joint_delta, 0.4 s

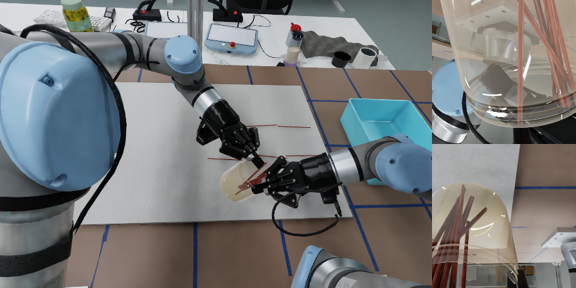R joints 60 -110 144 -82 -41 39, 289 -151 169, -1 87 -50, -100 -1 1, 4. L joints -112 -127 -80 -131 32 -33, 336 -152 211, -78 -59 -23, 63 -75 -22, 2. Camera 4 2 711, 61 -9 -79, -5 -100 7

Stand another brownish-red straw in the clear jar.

R500500500500500500496 L497490528484522525516
